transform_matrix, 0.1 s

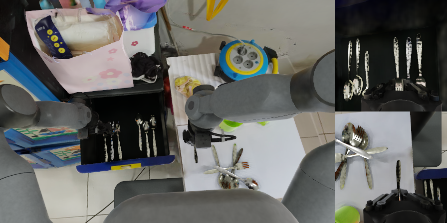R 319 -128 63, -6 -1 -100, 1 100 -1, 6. L 448 214 -165, 0 -26 -97, 2 96 -26, 16. Camera 102 -17 976, 36 -2 -93, -6 -100 0
right matrix: -0.998 0.005 -0.056 0.319 0.006 1.000 -0.015 -0.128 0.056 -0.015 -0.998 0.063; gripper: 0.006
left matrix: -1.000 0.017 -0.003 0.448 0.018 0.965 -0.262 0.214 -0.002 -0.262 -0.965 -0.165; gripper: 0.016

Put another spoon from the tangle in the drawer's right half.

right matrix: -0.999 -0.028 -0.047 0.325 -0.028 0.999 -0.016 -0.123 0.047 -0.015 -0.999 0.063; gripper: 0.000
left matrix: -1.000 0.018 -0.003 0.448 0.018 0.965 -0.263 0.214 -0.002 -0.263 -0.965 -0.165; gripper: 0.017
